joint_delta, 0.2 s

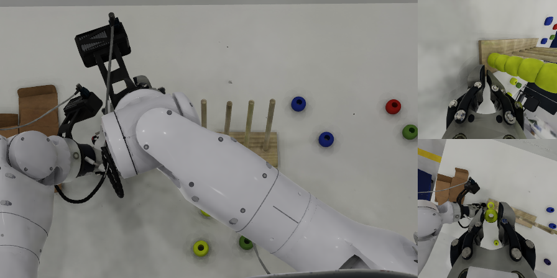R joints -17 -103 35 -57 -59 36 69, 564 129 245, 56 18 -81, 30 -95 0, 28. L joints 30 -81 -79 -21 39 -22 -62, 544 159 18, 21 -64 -74, -7 -77 64, 0. Camera 190 40 1052, 35 -3 -94, -8 -100 0

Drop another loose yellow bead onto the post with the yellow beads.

R501501499500502501500489
